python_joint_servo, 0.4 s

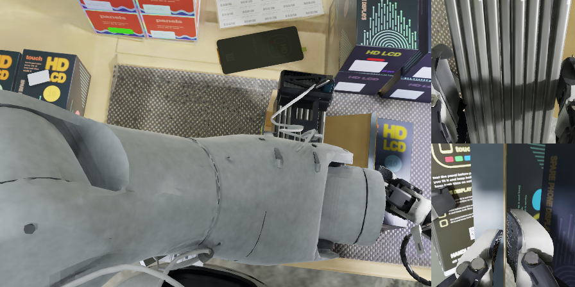R joints -94 -39 91 -116 11 14 54, 378 -188 156, 42 73 -54, 6 -61 -79, 2. L joints -46 -109 42 -91 -124 43 11, 389 -77 181, 39 3 -92, 8 -100 0, 78. Camera 225 11 894, 21 4 -98, 20 -98 0
right.servo_j([-1.637, -0.683, 1.588, -2.023, 0.188, 0.237, 0.937])
right.gripper.move(0.002)
left.servo_j([-0.797, -1.901, 0.734, -1.595, -2.160, 0.745, 0.193])
left.gripper.move(0.078)

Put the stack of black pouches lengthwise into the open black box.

right.gripper.move(0.000)
left.servo_j([-0.742, -1.877, 0.732, -1.552, -2.084, 0.774, 0.098])
left.gripper.move(0.038)
